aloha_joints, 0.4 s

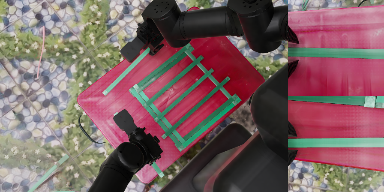R joints -53 -5 88 -34 5 26 49, 485 -117 15, 4 1 -100, 100 6 4, 22. L joints -40 43 -95 -96 115 22 56, 229 147 13, 0 0 -100, -10 -99 0, 26. Camera 158 220 1230, 17 -16 -97, -68 -73 0
[-0.704, 0.753, -1.650, -1.682, 2.010, 0.380, 0.982, 0.27, -0.917, -0.080, 1.542, -0.586, 0.084, 0.449, 0.859, 0.23]

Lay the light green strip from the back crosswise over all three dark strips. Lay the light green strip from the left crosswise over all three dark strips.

[-0.706, 0.760, -1.648, -1.695, 2.013, 0.381, 0.988, 0.08, -0.913, -0.103, 1.546, -0.636, 0.088, 0.481, 0.858, 0.03]
